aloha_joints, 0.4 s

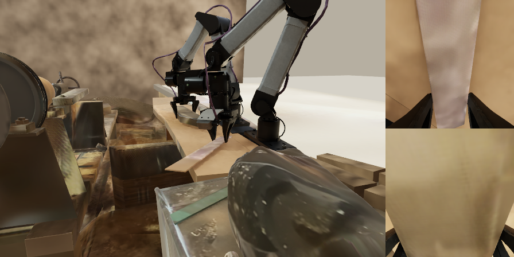R joints -54 102 55 -49 -3 36, 161 -349 27, -3 12 -99, -100 -1 3, 78. L joints -30 71 29 -51 -1 -80, 125 76 39, -3 5 -100, 76 -65 -6, 37. Camera 356 782 263, -19 -95 -25, -98 20 -1
[-0.529, 1.234, 0.504, -0.890, -0.024, -1.396, 0.41, -0.935, 1.786, 0.957, -0.853, -0.052, 0.627, 0.88]

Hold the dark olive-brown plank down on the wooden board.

[-0.529, 1.173, 0.577, -1.002, -0.026, -1.405, 0.00, -0.957, 1.759, 1.119, -1.023, -0.051, 0.599, 0.42]
